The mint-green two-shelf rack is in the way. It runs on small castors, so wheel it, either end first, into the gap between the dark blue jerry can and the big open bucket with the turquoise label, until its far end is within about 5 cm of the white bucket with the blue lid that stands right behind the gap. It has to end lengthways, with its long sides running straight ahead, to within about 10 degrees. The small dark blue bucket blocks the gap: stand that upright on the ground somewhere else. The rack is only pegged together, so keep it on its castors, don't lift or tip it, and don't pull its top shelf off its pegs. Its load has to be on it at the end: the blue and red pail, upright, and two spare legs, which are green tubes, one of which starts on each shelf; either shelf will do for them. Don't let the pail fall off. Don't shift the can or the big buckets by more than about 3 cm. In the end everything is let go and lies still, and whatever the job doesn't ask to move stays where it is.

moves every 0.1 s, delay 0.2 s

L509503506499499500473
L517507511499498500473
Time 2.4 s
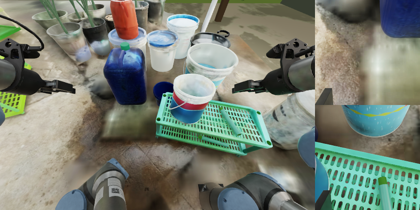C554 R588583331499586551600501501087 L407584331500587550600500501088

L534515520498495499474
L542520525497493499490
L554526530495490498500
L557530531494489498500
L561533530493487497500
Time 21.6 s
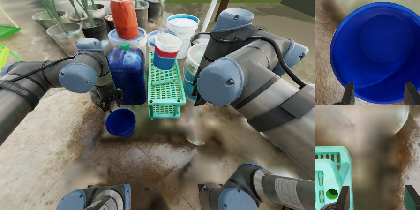C554 R546604335500600500501500400055 L445623334498599485557514581050

hold
hold
hold
hold
hold
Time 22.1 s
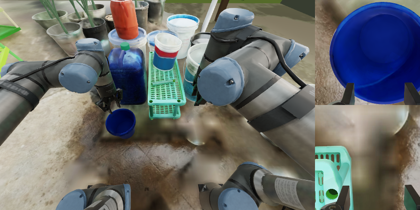C554 R546604335500600500501500400055 L445623334498599485557514581050

hold
hold
hold
hold
hold
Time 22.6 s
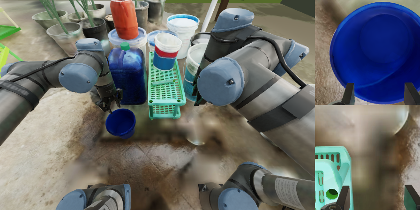C554 R546604335500600500501500400055 L445623334498599485557514581050

done
